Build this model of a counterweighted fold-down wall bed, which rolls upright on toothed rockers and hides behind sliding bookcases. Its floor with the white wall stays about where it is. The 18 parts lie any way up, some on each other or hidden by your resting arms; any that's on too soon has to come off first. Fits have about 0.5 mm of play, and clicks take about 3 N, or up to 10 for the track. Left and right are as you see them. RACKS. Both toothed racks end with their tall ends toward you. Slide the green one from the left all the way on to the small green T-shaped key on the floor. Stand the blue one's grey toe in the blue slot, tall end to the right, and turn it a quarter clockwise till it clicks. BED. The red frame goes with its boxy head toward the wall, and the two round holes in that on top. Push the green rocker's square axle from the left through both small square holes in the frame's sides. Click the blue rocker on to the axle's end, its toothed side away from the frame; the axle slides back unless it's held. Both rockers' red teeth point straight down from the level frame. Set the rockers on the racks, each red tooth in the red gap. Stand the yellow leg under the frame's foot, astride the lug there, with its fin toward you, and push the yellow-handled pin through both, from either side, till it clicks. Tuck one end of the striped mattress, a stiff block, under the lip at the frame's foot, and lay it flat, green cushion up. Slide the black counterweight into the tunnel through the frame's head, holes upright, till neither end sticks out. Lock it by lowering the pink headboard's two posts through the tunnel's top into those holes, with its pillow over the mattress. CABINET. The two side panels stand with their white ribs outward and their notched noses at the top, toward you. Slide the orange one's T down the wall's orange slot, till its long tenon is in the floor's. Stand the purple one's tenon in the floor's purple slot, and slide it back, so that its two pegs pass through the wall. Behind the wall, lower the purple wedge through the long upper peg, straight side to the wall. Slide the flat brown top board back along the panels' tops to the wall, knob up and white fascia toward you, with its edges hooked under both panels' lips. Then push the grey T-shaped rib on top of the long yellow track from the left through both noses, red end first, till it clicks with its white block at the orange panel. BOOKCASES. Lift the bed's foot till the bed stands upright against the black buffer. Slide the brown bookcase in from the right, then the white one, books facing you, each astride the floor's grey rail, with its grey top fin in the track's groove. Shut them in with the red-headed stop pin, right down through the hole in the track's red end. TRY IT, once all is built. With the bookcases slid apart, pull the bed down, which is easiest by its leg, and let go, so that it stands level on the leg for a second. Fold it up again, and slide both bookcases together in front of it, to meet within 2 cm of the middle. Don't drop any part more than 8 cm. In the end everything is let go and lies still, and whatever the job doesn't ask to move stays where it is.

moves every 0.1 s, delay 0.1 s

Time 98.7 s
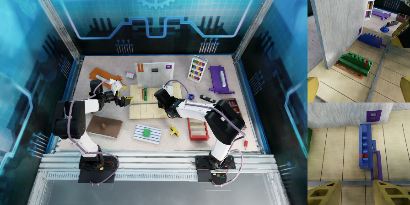C561 R510718377490573568599510504036 L457705383584532543550485414091

R510496456475519512523 L439468488483475522500
R508490456475520513515 L440468475482476522500
R508484456476522513521 L446474456479479521500
R511483454477523511514 L450480442477480521500
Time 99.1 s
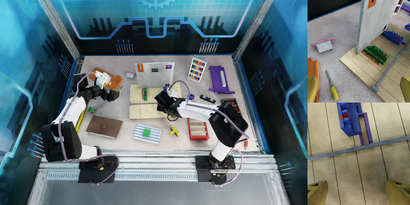C561 R513721365492586551597518485065 L439688382563549560572491431091

R513483455477523509517 L457483426476481520500
R514483455478522507510 L461483415475482520500
R515481456479522505505 L470487413476485518500
R515479456479522504500 L478492416477487516500
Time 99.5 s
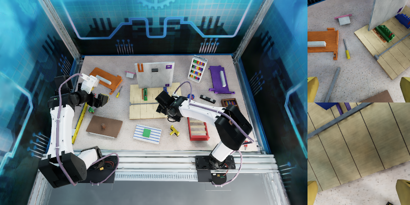C561 R515720355492594534590521462085 L425676362539567563586498449091

R517478455480523502500 L487500434480491511500
R518477455480523501500 L491503451484494507500
R520476453480524499500 L494505471489497504500
R521474452479525498500 L495505484492498503500
